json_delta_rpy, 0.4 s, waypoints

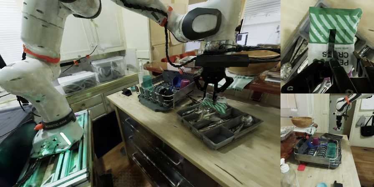R 621 -271 194, -4 -3 -100, -60 80 0, 25. Camera 210 -557 443, 31 85 -43, 91 -39 -11

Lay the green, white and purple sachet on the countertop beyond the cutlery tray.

{"arm": {"position": {"x": -2.2, "y": -59.2, "z": -21.2}, "rotation": {"roll": 0.7, "pitch": -0.2, "yaw": -8.2}, "grip": 0.00}}
